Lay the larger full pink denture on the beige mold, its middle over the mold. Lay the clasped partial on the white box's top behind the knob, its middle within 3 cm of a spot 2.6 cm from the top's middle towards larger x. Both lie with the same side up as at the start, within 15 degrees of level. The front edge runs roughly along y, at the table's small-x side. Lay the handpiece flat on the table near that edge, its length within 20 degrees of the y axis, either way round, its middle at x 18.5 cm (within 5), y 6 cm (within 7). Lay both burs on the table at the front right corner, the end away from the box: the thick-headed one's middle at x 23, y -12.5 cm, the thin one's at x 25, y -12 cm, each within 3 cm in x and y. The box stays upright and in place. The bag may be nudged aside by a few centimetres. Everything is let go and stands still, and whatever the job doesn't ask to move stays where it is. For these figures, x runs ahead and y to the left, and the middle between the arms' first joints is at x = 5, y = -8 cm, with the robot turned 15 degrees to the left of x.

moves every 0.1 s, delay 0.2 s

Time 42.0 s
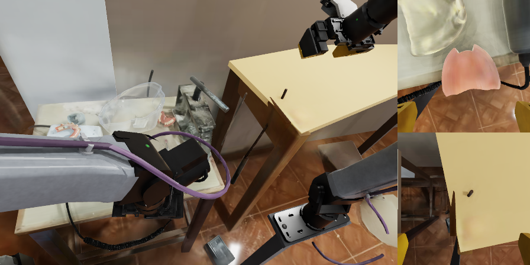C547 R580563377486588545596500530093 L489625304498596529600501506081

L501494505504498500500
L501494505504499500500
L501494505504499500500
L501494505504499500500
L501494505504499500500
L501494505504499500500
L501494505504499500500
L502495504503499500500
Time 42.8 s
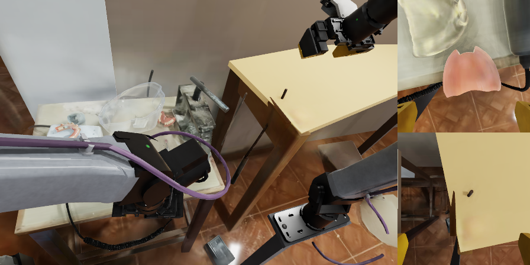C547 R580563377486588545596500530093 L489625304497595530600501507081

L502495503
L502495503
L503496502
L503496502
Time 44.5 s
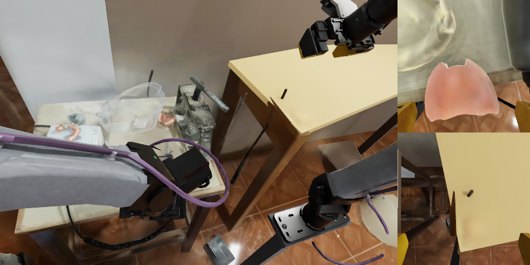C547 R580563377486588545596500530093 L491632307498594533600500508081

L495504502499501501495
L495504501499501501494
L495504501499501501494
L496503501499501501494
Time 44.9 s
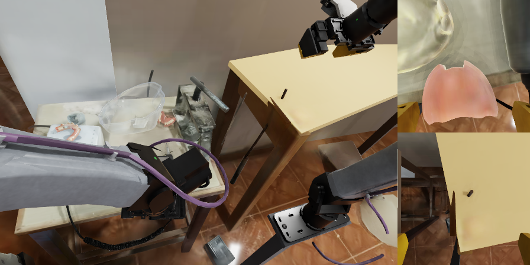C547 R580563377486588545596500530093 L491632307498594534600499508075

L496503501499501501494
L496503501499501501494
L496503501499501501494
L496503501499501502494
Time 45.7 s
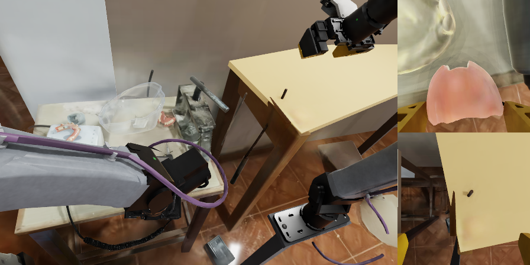C547 R580563377486588545596500530093 L491633307498594534600499508060

L497502500499501501507
L497503500
L497502500
L497502500
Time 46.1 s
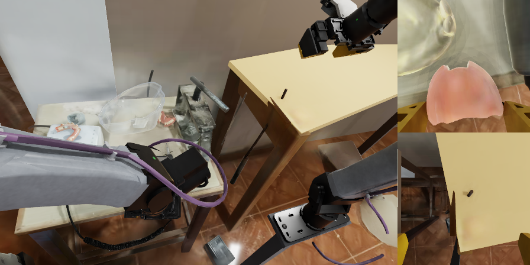C547 R580563377486588545596500530093 L491633308498594534600499508060

L497502499
L498502499
L498502499
L498502499
L498502499
L498503499
L498502499
L498502499
L498502499
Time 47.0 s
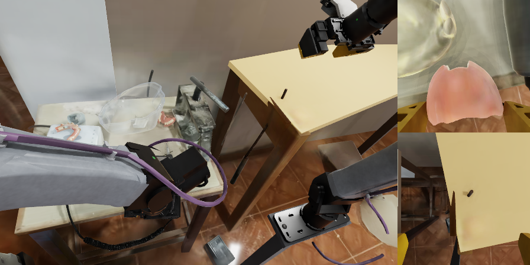C547 R580563377486588545596500530093 L491633308498594534600500507060

L498502499
L498502499
L498502498
L498502498
L498502498
L498502498
L498502498
L498502498
L499502498
L498502498
L498502498
L498502498
L499502498
R489507493 L499496498
R478515485 L499490497
R479514485 L500489498
R478512485503502501493 L500482497
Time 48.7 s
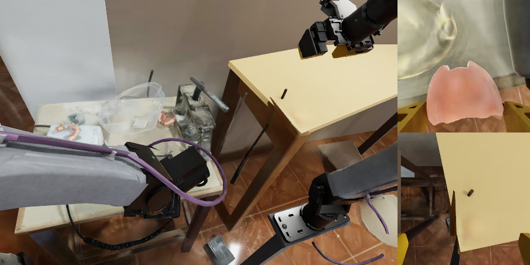C547 R578566375486590542595500531093 L490633308498594534600500507060

R478511487505504502493 L501474497
R472517483504504502500 L501467497
R480510490503505502500 L505468500
R481509492504506502493 L502461501502500497500
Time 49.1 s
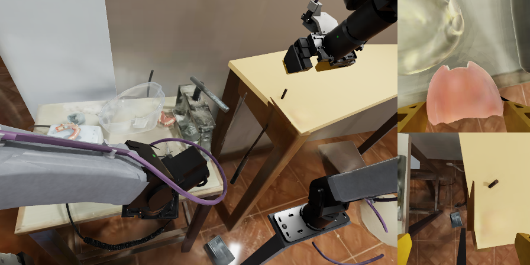C547 R568572368484590541594501535087 L489631307495595531600503507060

R479512491504506502493 L496457500501501497500
R472519484504504502500 L491450501501502497500
R481512489504505503500 L493458501501502497500
R481510492505507503493 L485465499500505497500
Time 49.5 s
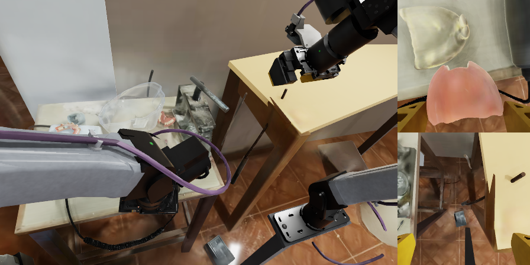C547 R559579361484590540593501537081 L487621308496594533600502508060

R478511491505507503493 L475472498498507498500
R471517485504505503500 L467470499498509498500
R481512491503506503500 L476476497499508498500
R481512493504507504493 L476479493497511499500
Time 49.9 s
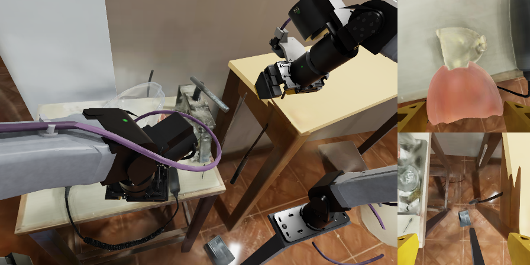C547 R551584356483590540593501538074 L478613310497594533600501506060

R478513491505507504493 L474480491496514499500
R471519485504505503500 L467476492496514499500
R479513491503506503500 L478478491498513498500
R479513493503507503493 L481476490497515498500
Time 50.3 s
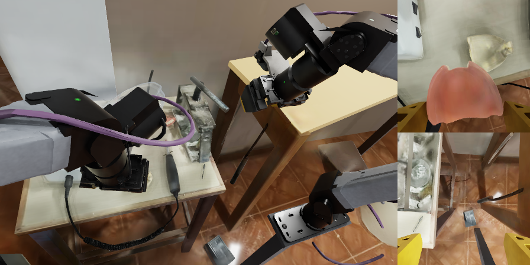C547 R543589350481589541593502538068 L467609310498595531600502500060

R476518492503507502493 L480473491497516498500
R470524485503505502500 L473466493498515497500
R478519491502506501500 L484467495501514496500
R478517492503506502493 L485468495502515496500
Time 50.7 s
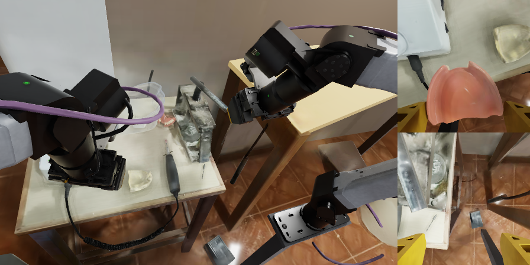C547 R535595345481589541593503538061 L457605309498597525600504492060

R476517491503506503493 L482469494501515496500
R470522485503504503500 L474465496501514496500
R479518490503505502500 L484469496502513496500
R478517491503505502492 L489472496502515496500
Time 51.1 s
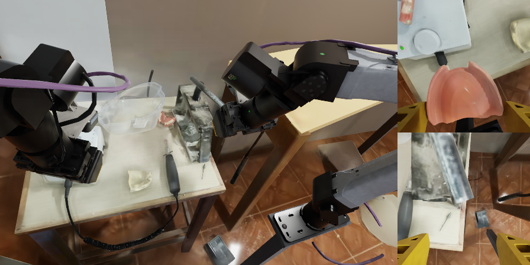C547 R528599340479589541593504537055 L448600308500597523599503487060

R475517489503505502492 L489475495502514496500
R470522484503504501500 L483472497502512496500
R477517489503504501500 L490476499502511496500
R476514491503505503495 L501483500502510496500
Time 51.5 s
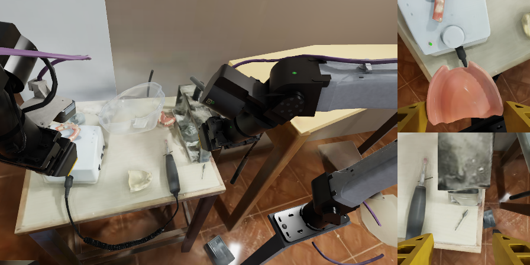C547 R521606335480589541593504538047 L440595308502597522598502480060

R473512490504505504495 L510488499502509496500
R467516485503504504500 L511488500503506496500
R472511489503504504500 L510488501503504496500
R475509493503504505500 L509488501504503496500
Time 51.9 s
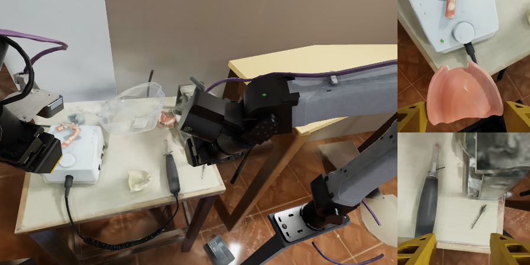C547 R513614328481589541593503537043 L438594307504598521597502474060

R478507495504504505500 L509487501504503496500
R478509494504503503500 L509487502504503496500
R480509494503503502500 L509487502504503496500
R483507497503503503500 L509487502504502496500
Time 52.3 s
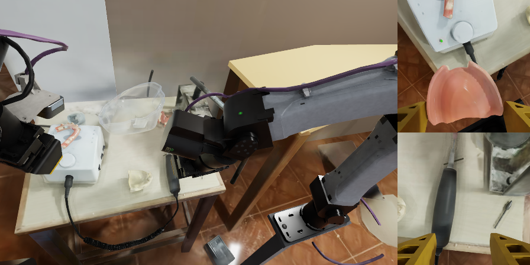C547 R508617326479589542593505537043 L438594307504598521596502473060

R487503499503503503500 L509487502504502496500
R491503500504503502500 L509488502504502496500
R493505501504502501500 L509487502504502496500
R494507502504502501500 L509487502504502496500
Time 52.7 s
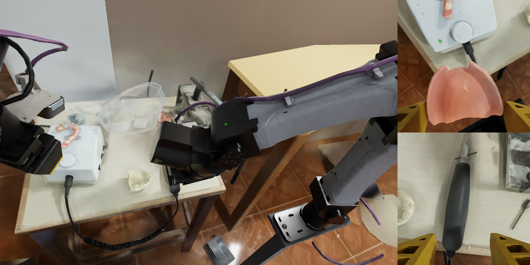C547 R504620324479588542593506536043 L438594307504598521596502473060

R495508503503502501500 L509487502504502496500
R496509503503502501500 L509487502504502496500
R499509503503502500500 L509488502504502496500
R501508503503502499500 L507489501503501497500
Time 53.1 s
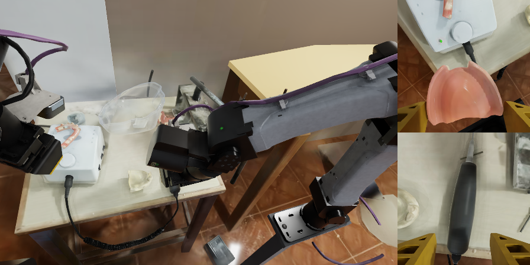C547 R502621324476588542593508536043 L439593307505598521596501473060

R504508503503502498500 L505492500502501498500
R505508503503502497500 L504494500
R506508503503502497500 L504494500
R506508503503502497500 L503495500
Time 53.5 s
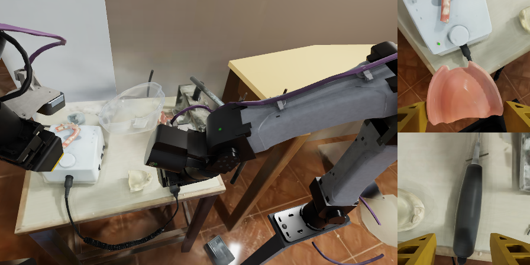C547 R501621324475587542593509536043 L439592307506597522596500472060

R506508503503502497500 L503495501
R506508503503502497500 L503495501
R506508503503502497500 L503495501
R505507502503502497500 L503495501
R503504501 L503495501
L503495501
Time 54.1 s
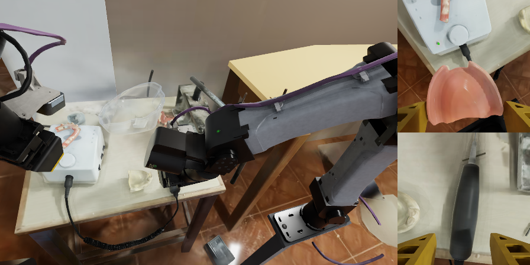C547 R502623324478587544594506534043 L439592307507597522596500472060

L502496500
L502498500
L502499499
L502499499
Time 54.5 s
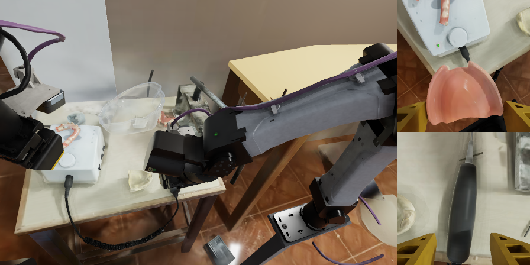C547 R502623325478587545594506534043 L440591308507597523596499472060

L501499499
L501499499
L502499499
L501499499
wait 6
R499502498500503500500
R498505496500506499500
R497511495500508498500
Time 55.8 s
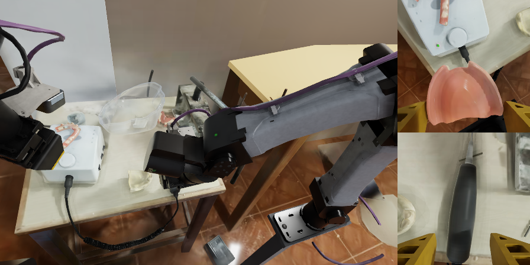C547 R502623324478587545594506534043 L440591307507597523596500472060

R497512496500509499500
R499509498501508499500
R500506500501507500500
R499504501501505500500
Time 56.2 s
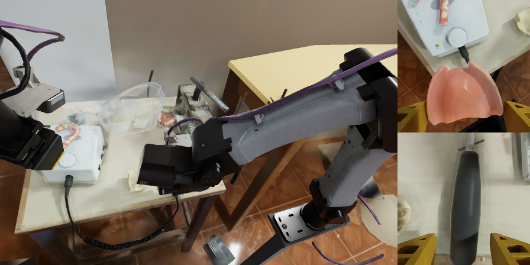C547 R501629322484587546596503527043 L440590307507597523596500472060

R499505501501504500500
R499505501
R498505500
R497505500
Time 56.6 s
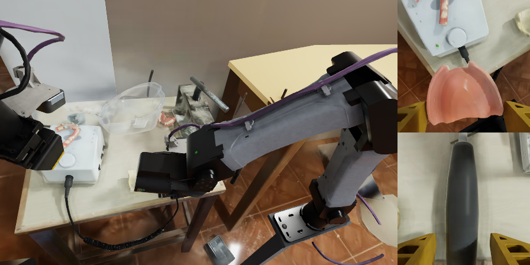C547 R502631322487587547597502523043 L440590307507597523596500472060

R497505501
R497503501
R497502501
R498501501500500501494
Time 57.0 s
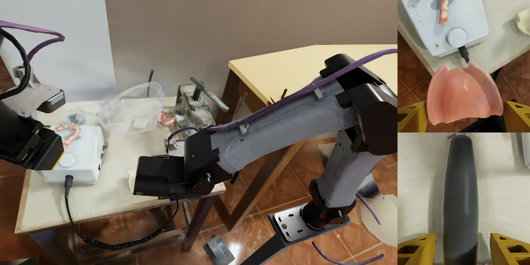C547 R502633322487587548597502523043 L440590307507597523596500472060

R499501501500500501494
R499501501500500501488
R499501501500500501488
R499501501500500501488
